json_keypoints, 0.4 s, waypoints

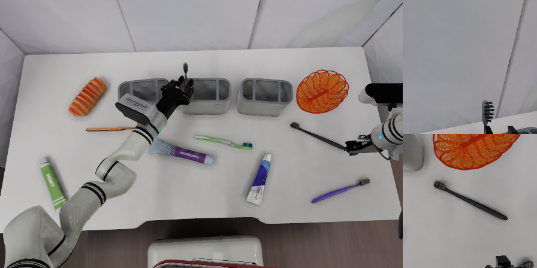R 331 -396 127, 0 0 -100, -1 -100 0, 0. L 541 57 136, 84 -51 -21, -47 -86 18, 25. Camera 151 21 877, 30 -1 -95, -2 -100 1
{"right": {"points": [330.9, -395.7, 247.2, 331.2, -385.8, 127.1, 330.9, -405.8, 127.2]}, "left": {"points": [440.3, 117.2, 161.6, 530.0, 37.1, 140.3, 551.4, 76.0, 131.9]}}

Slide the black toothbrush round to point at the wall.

{"right": {"points": [331.0, -395.6, 247.2, 331.3, -385.7, 127.2, 331.0, -405.7, 127.2]}, "left": {"points": [407.0, 142.5, 187.9, 497.1, 62.9, 166.0, 518.7, 103.0, 157.7]}}
